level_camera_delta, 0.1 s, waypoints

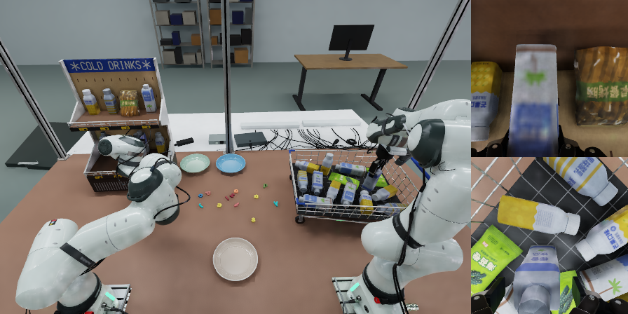R 703 774 864, 1 100 1, -80 1 -60, 80. L -565 729 1098, -3 50 86, -100 -3 -1, 49. Camera 996, 0 61 79, 100 0 0

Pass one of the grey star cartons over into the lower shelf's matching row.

R499500500500499501499 L497510509502496497461
